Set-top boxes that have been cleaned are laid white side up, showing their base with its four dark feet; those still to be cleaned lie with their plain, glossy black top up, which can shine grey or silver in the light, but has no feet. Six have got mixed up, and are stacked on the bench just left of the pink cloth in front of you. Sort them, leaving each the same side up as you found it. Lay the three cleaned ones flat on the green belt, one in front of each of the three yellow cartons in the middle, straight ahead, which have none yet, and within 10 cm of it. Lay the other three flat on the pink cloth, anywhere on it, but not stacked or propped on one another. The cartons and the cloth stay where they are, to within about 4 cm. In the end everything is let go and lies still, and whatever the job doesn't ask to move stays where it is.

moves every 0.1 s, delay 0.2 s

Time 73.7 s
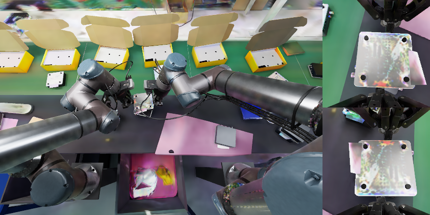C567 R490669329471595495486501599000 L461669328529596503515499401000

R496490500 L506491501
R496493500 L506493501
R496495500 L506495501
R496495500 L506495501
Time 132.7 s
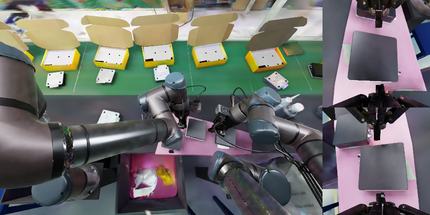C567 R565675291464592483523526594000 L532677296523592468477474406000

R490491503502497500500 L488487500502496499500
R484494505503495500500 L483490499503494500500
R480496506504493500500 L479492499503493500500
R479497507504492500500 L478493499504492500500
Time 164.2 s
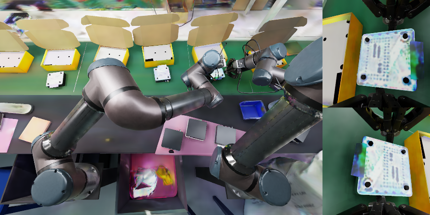C567 R603685392463588531483461590000 L574685391523587543517540410000

R501503501 L506506498
R501503501 L506506498
R501503501 L506507498
R501503501 L505507498
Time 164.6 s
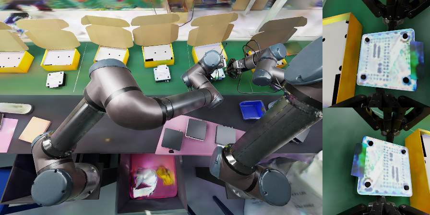C567 R604686393463588531483461590000 L575685391523587543517540410000

R501503501 L505507499
R501503501 L505507499
R501503501 L505506499
R501503501 L505506499
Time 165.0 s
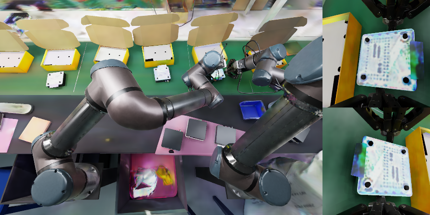C567 R604687393463588531482461590000 L576686391523587543517540410000

R501502501 L505506498
L504505498
L504504498
L503504497
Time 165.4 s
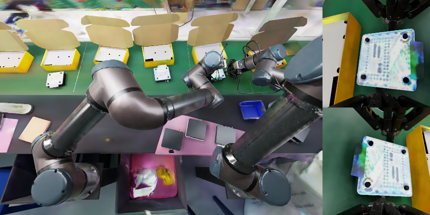C567 R605687393463588531482461590000 L576687392523587543517540410000

L503504497
L503504497
L503504497
L503504497
L503504497
L503504497
L503504497
L502504497
L502504497
L502504497
R502499501 L499504497
R506499501 L495504496
R507493501 L494498496
R508488501 L494490497
R507482501 L495481498
R505477501 L496477499
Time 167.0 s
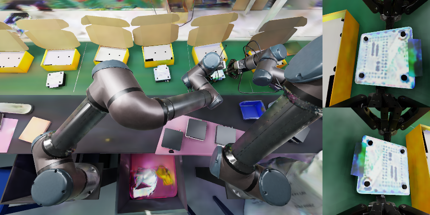C567 R605687393463588530482461590000 L576688391523588542517539410000

R504474501 L497476499
R504473501 L497475499
R504473501 L498475499
R504473501 L498475499
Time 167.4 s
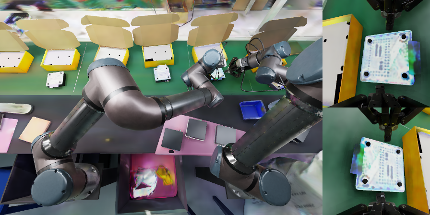C567 R607683393463588530482461590000 L575683391523587543517539410000

R503478501 L498479499
R505478501500500500540 L497479499499500500540
R506478501500500500540 L495479499499500500540
R507476502500500500540 L494478498500500500540
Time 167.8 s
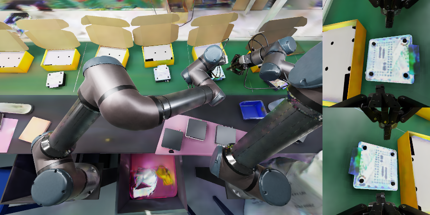C567 R607677394463588530482461590000 L574678391523588542517539410000

R508475502500501500540 L493476498500500500540
R509474502500501500540 L493476498500500500540
R509474502500501500540 L492476498500500500540
R509474502501500500540 L492476498500500500540
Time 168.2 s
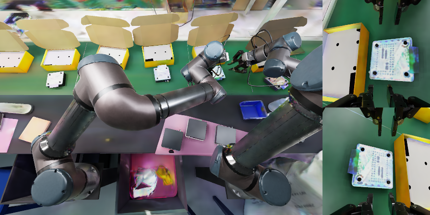C567 R609672394463588530482462591035 L573672390523588542517539410033

R509474502501500500540 L492476498500500500540
R508479501501500500536 L494481498500500500539
R506485501501500500522 L496487499500500500526
R504490500500500500509 L497492499500500500512
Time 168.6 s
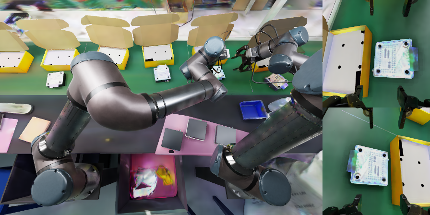C567 R610667394463588530483462591073 L571667390523588542517539410069

R502494500500500500507 L498496499500500500508
R502496500 L499497499
R501497500
R501497500
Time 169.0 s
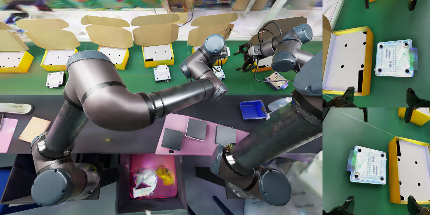C567 R611664394462588530483462591088 L570665390523588542517539410088

R501498500
hold
hold
hold
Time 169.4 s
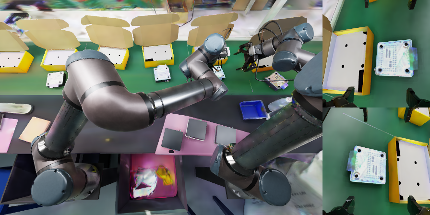C567 R612664394463588530483461591088 L570664390523588542517539410088

hold
hold
hold
hold
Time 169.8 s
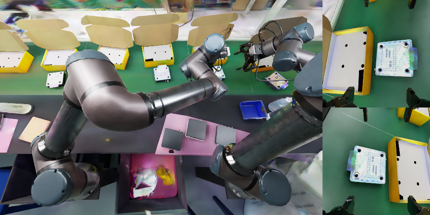C567 R612663394463588530483461591088 L570664390523588542517539410088

hold
hold
hold
hold
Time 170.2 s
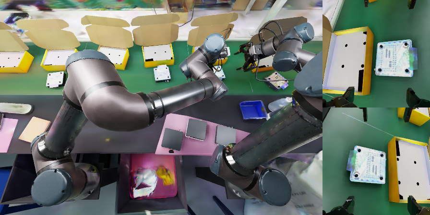C567 R612663394463588530483461591088 L570664390523588542517539410088

hold
hold
hold
hold
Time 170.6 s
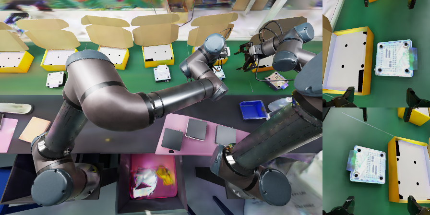C567 R612663394463588530483461591088 L570664390523588542517539410088

done
